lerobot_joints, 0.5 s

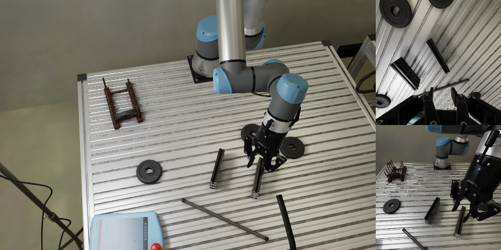R joints 81 -79 112 -141 -102 48, 592 -12 167, 27 -27 -93, 85 52 9, 43. Camera 997 -316 1126, -53 12 -84, 22 98 0
{"j1.pos": 81.4, "j2.pos": -79.4, "j3.pos": 111.8, "j4.pos": -140.8, "j5.pos": -102.0, "j6.pos": 48.1, "grip.pos": 49}

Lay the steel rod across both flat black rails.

{"j1.pos": 80.7, "j2.pos": -79.7, "j3.pos": 110.2, "j4.pos": -138.4, "j5.pos": -101.6, "j6.pos": 50.2, "grip.pos": 50}
